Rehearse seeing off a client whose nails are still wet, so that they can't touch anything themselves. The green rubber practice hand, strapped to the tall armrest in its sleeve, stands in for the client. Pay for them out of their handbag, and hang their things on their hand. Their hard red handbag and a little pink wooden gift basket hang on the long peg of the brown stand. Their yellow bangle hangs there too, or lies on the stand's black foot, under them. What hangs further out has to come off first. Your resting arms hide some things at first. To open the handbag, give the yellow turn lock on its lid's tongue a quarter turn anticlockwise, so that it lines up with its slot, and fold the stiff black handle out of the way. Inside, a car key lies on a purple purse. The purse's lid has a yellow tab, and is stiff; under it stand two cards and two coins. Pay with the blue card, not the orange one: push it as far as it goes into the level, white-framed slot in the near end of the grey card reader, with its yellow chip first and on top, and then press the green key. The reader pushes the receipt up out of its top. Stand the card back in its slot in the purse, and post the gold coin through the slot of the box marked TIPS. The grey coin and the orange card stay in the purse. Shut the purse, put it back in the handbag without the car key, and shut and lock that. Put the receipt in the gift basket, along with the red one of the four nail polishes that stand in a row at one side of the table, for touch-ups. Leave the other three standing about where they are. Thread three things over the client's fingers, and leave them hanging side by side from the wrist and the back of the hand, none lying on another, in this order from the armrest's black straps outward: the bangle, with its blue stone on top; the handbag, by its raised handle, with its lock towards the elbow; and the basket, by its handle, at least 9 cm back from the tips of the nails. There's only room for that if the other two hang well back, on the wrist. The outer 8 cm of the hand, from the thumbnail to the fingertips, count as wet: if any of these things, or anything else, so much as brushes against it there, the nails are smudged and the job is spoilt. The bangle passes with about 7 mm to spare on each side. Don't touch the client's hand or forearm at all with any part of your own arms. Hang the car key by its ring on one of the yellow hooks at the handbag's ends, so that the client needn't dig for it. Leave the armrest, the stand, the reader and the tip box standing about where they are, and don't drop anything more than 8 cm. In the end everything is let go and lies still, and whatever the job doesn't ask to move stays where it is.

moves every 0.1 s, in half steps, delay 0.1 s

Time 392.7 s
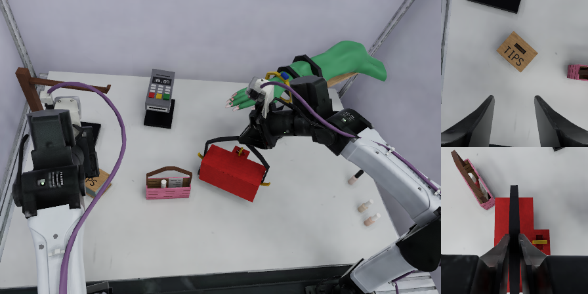C553 R544655371425559530539504592012 L457656344479565573596500527046

R425454560511512513490
R433452557513512511490
R449450553513512511490
R457446552512512509490
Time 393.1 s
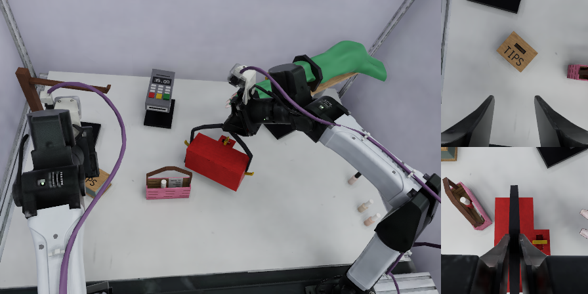C553 R532654381426557534544503590011 L457656344479565573596500527046

R466448542512512507490
R472456531510510506490
R483466525508508506490
R491470522506508506490
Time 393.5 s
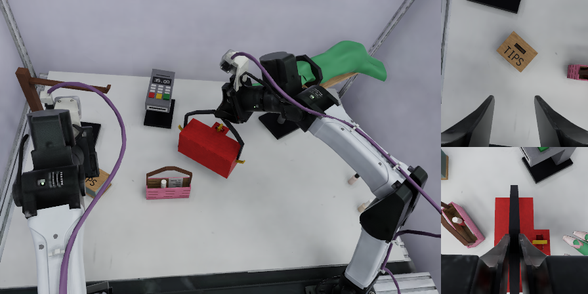C553 R528650386427556539548501588011 L457656344479565573596500527046

R499468522506508506490
R501464526508508506490
R501462528510508507490
R503462530510508507490
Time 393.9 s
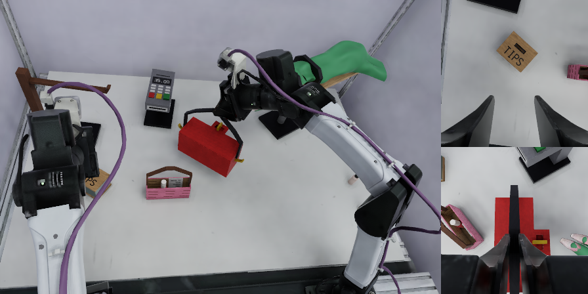C553 R528650387428557541550501587011 L457656344479565573596500527046

R503466524508506508490
R501466520508506508490
R499466516508504508490
R501468516508504508490
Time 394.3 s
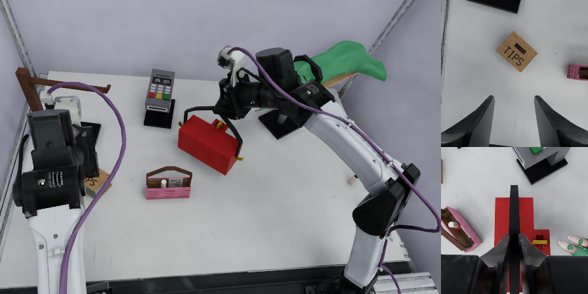C553 R528650388429557542551500586011 L457656344479565573596500527046

R499466516508504508490
R499466516508504508490
R499468514508504508490
R501478512506502506490
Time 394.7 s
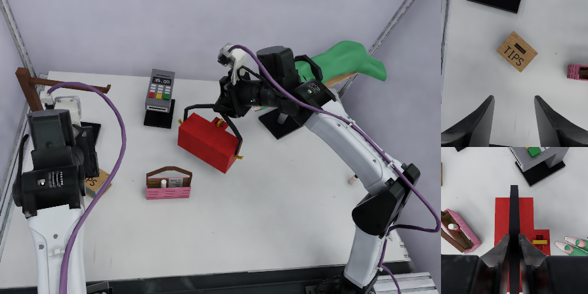C553 R528648389428555543551500586011 L457656344479565573596500527046

R500488508504502504490
R498490506504500504490
R496490504
R496492502
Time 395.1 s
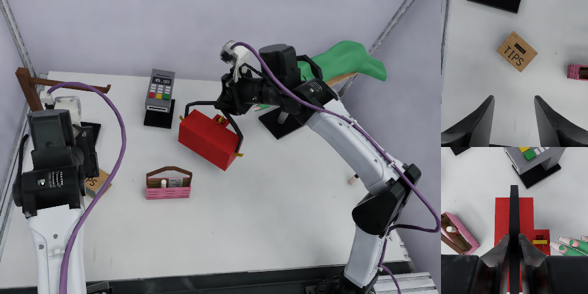C553 R528647390429554544552499585011 L457656344479565573596500527046

R498494500
hold
hold
hold
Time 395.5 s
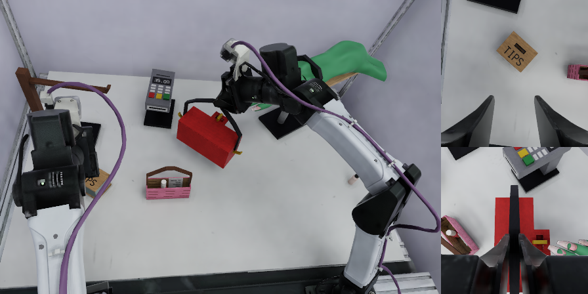C553 R527646391428553545552499585011 L457656344479565573596500527046

R502502496
hold
R502502496
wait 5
R500496498
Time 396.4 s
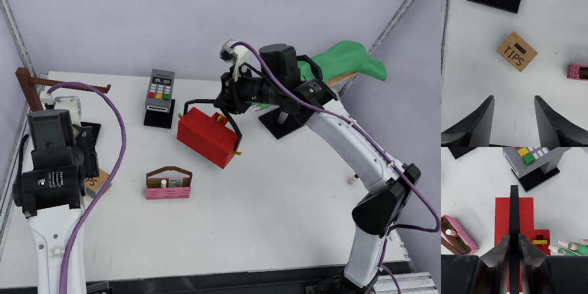C553 R528647391428553545552499585012 L457656344479565573596500527046

R500494498
R500494498
R500494498
R500494498
R500494498
R500494498
R500494498
R500496498
R500496498
R500496498
R502496500
R502496500
R500496500
R500496498
R500496500
R502496500
R502496500
R515496511500504500490
R527496525500508500490
R540496536500512500490
R548496544502514500490
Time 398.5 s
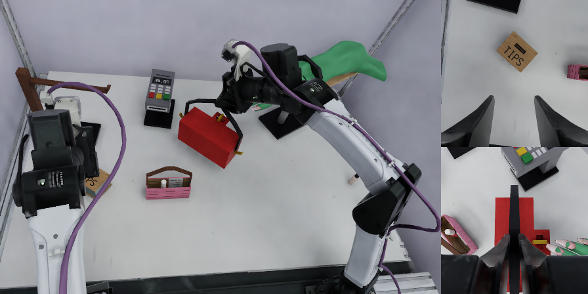C553 R530647393429553546554499584012 L457656344479565573596500527046

R550496544502514500490
R548498540502512500490
R546500538500512500490
R544502536500512500490
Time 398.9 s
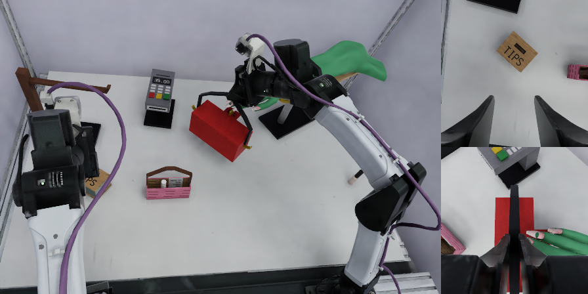C553 R538646400432552552560499580012 L457656344479565573596500527046

R544504536500512500490
R544504536500512500490
R546504536500512500490
R548504536500512500490
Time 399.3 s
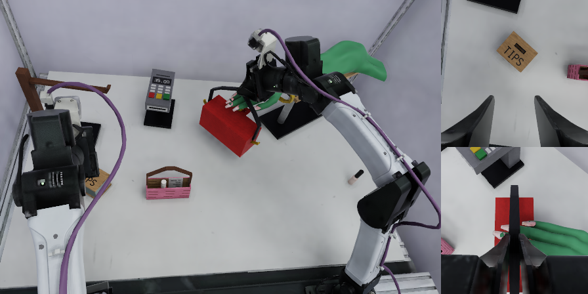C553 R544646405435552555565499576012 L457656344479565573596500527046

R548504534500512500490
R548504534500512500490
R548506532500512500490
R548506532500512500490
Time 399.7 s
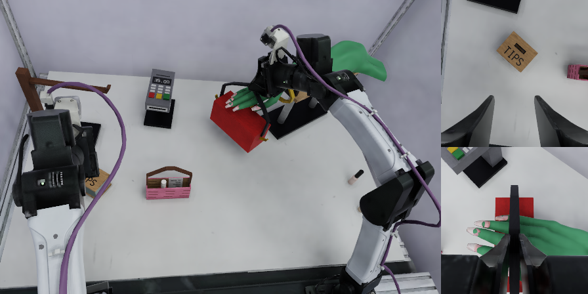C553 R552646410439552560570499572012 L457656344479565573596500527046

R548510532498512498490
R548512532498512498490
R550512532498512498490
R550514532498512498490
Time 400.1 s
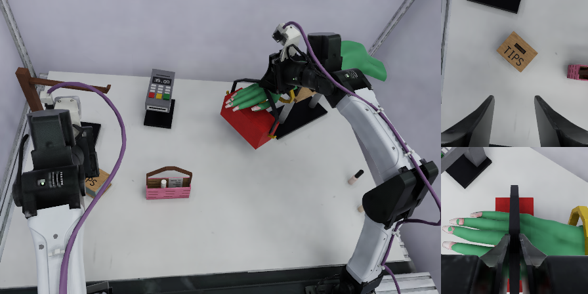C553 R561646415444552564575499566012 L457656344479565573596500527046

R535514524498510498490
R531514520498508498490
R527514519498508498490
R529514519498508498490
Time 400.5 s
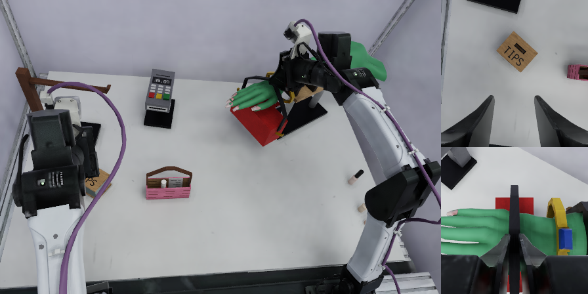C553 R567646418447552567578499562012 L457656344479565573596500527046

R521514515498506498490
R521514515498506498490
R521514515498506498490
R521514515498506498490
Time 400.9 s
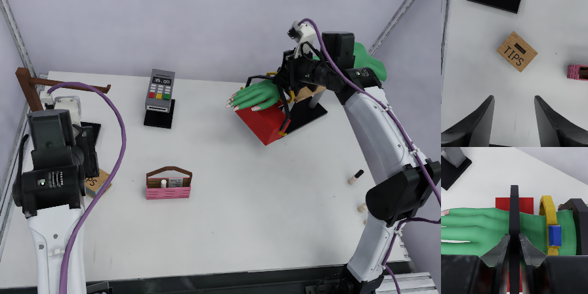C553 R570646419448552568579499561012 L457656344479565573596500527046

R521514515498506498490
R519514513498506498490
R519514513
R513514511
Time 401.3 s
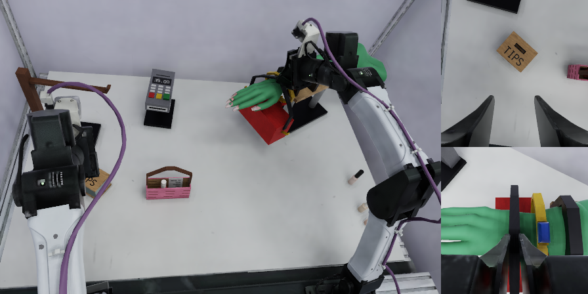C553 R572646420450552569581499559012 L457656344479565573596500527046

R508514510
R504514508
R502514506
R502514506
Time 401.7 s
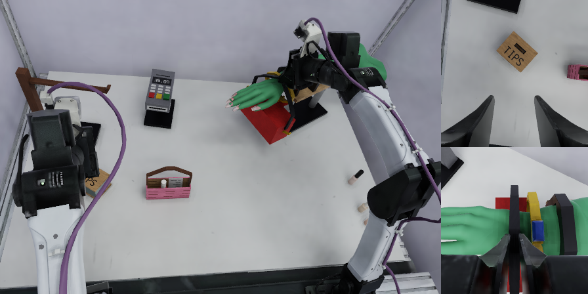C553 R574646421450552569581499559012 L457656344479565573596500527046

R502514506
R502514506
R500514506
R500514506
R500512506
R500512504
R500512504
R500512504
R500512504
R500512504
R500510504
R500508504
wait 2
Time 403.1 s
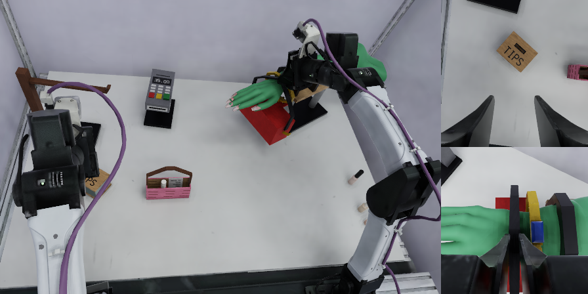C553 R574647421451553569581499559012 L457656344479565573596500527046

hold
R500500500500500500514
R500500500500500500510
R500500500500500500509
R502504496
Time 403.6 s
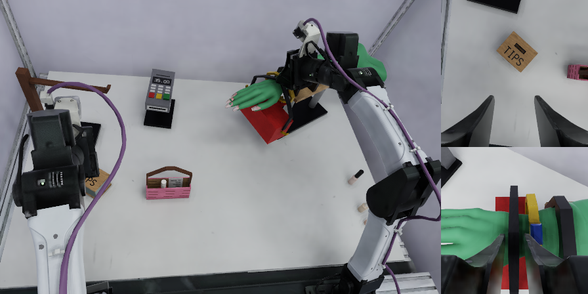C553 R573646422450551570581499559022 L457656344479565573596500527046

R502508494
R502508494
R502508494
R502508494
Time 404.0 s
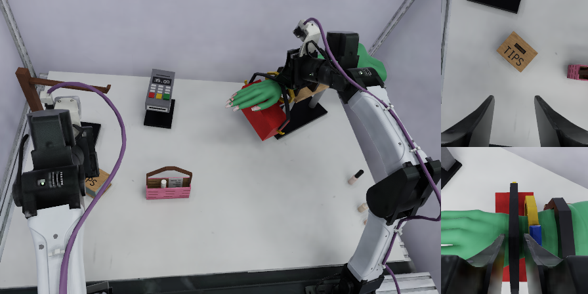C553 R573646422450551570581499559021 L457656344479565573596500527046

R507484486
R511460479
R498446460496492500500
R479448445496486500500
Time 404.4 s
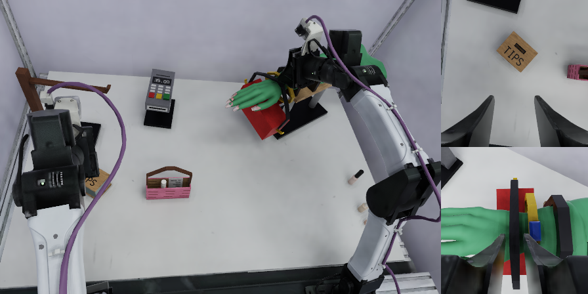C553 R574640421450551571581498558021 L457656344479565573596500527046

R458482424492476498500
R446496411488468497500
R429490397492462498500
R422490390494458500500
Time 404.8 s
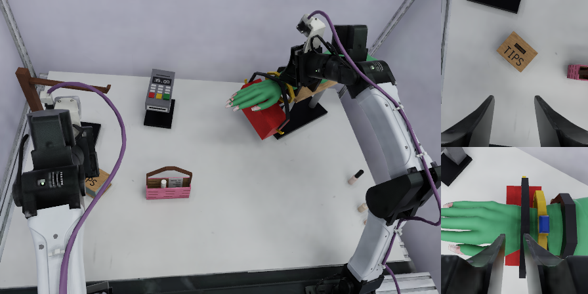C553 R571640415447554565577499564021 L457656344479565573596500527046

R426494389494456502500
R431500395494458502500
R431510401494458502505
R429520403494458502505
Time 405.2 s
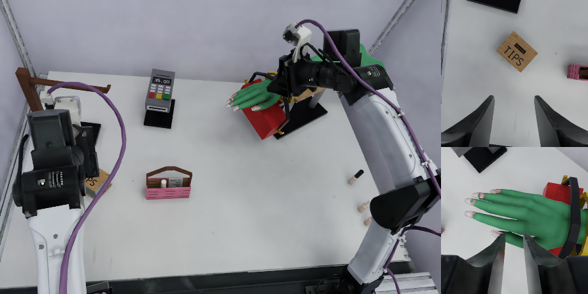C553 R561640403436556554565500576022 L457656345479565573596500527046

R429522405494458502500
R427518409496456504500
R426512414500456506500
R430510417502458506500
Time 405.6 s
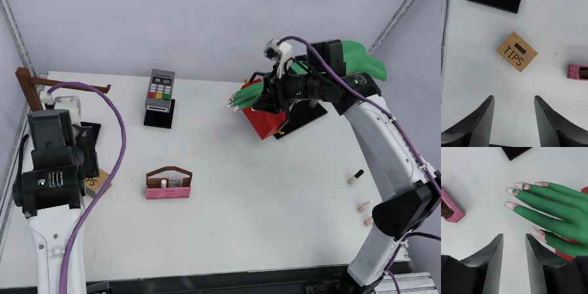C553 R551647390428559537548504588026 L457656345479565573596500527046

R426512422504458508500
R424514424504456508500
R424514430504458510500
R425522432504458510500
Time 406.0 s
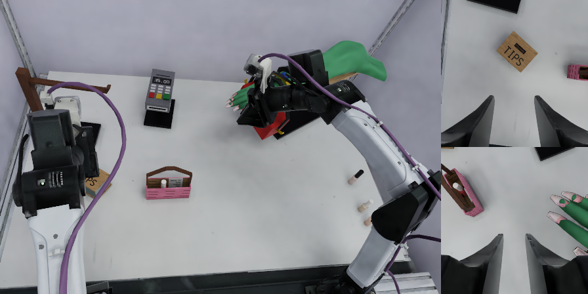C553 R543651383424560525534505594026 L457656345479565573596500527046

R423534438504458510500
R423546440504458510500
R421554442504458510500
R419564444502458510500
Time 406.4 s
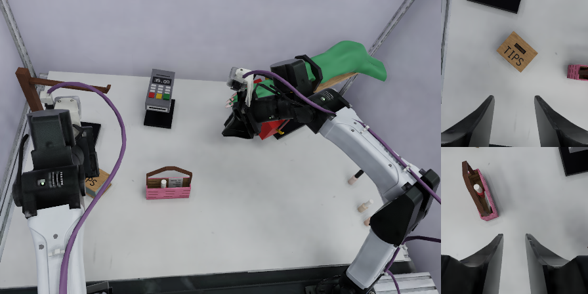C553 R532656374418557512516502599026 L457656345479565573596500527046

R419572446500460508500
R421574444500460508500
R427568446500462508500
R435556447502466508500
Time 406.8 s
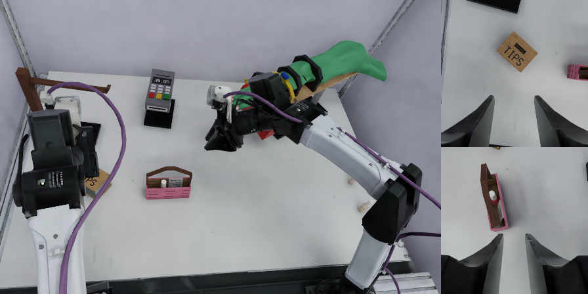C553 R522666368417555499500501600026 L457656345479565573596500527046

R444546453500470508500
R460532462500476506500
R466530466498480504500
R468530468496484504500
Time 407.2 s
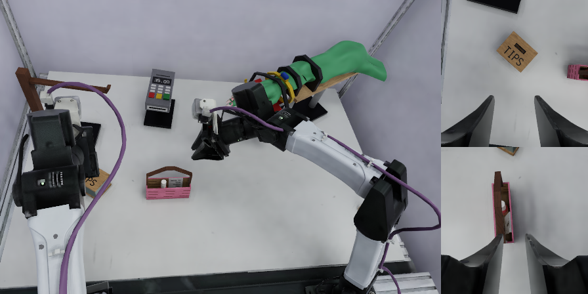C553 R516670365416554493491498600026 L457656345479565573596500527046

R468530468496486502500
R468530468494486502500
R472530467494486502500
R474528469494488502500
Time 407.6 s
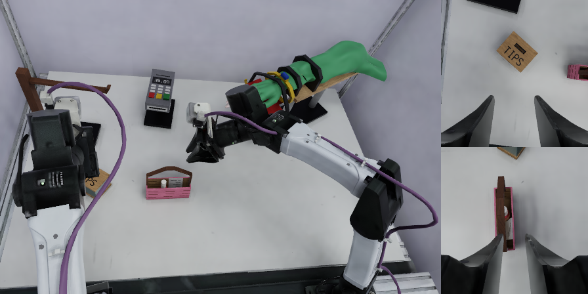C553 R513672364416553491488497599026 L457656345479565573596500527046

R475526471494488502500
R474526469494488502500
R478526469494488500500
R483522473494490500500
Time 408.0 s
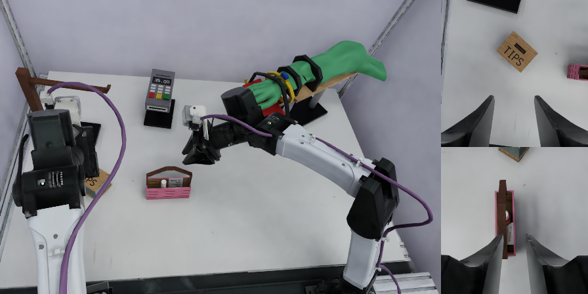C553 R511674363416553490486497599026 L457656345479565573596500527046

R487516475494490500500
R489514477494492502500
R489514477494492502500
R491514476494492502500
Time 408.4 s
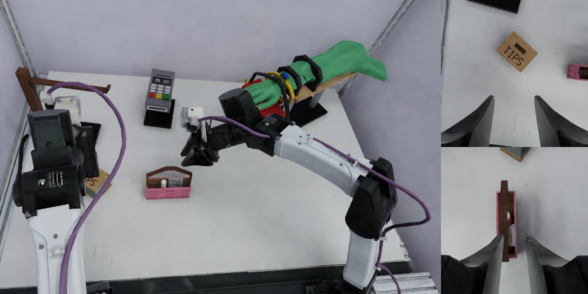C553 R510674363416553490486496599026 L457656345479565573596500527046

R493516476494492500500
R497516482494494498500
R500512490494498498500
R502506496
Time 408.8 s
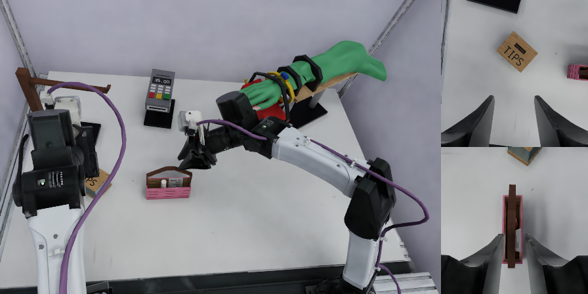C553 R509676360416552485482499598026 L457656345479565573596500527046

hold
hold
hold
hold
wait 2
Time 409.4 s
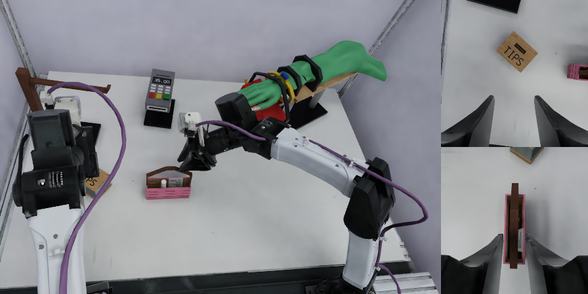C553 R509676360416552485482499598026 L457656345479565573596500527046

hold
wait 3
R490502500
R482506499
R474510497
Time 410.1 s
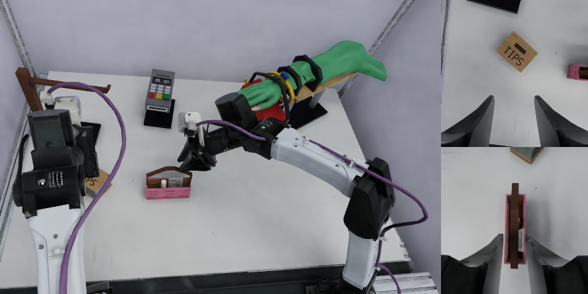C553 R509676360416552485482500598026 L457656345479565573596500527046

R476510499
R474508501
R476502507506504502500
R474496509506504502500
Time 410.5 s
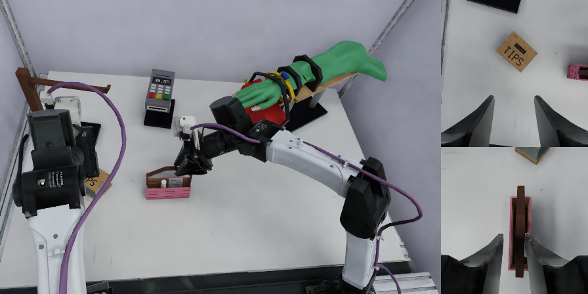C553 R507679358417552483481502598026 L457656345479565573596500527046

R470496509506504502500
R470498507506504502500
R475496511506504502500
R481490513508504504500
